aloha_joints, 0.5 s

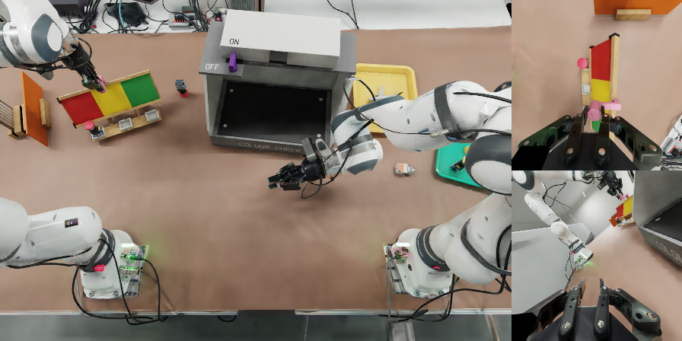R joints 43 15 3 -148 119 114 -128, 205 -30 132, -23 94 -27, 79 2 -62, 30. L joints 14 -1 -10 -126 -1 127 -107, 531 566 234, -1 -1 -100, 93 36 -1, 26. Camera -88 16 1042, 35 1 -94, 0 -100 -1
[0.241, -0.013, -0.177, -2.200, -0.025, 2.223, -1.868, 0.31, 0.754, 0.270, 0.053, -2.585, 2.076, 1.983, -2.226, 0.36]

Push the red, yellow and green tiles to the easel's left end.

[0.242, 0.001, -0.177, -2.233, -0.022, 2.264, -1.859, 0.00, 0.754, 0.270, 0.053, -2.585, 2.076, 1.984, -2.226, 0.36]
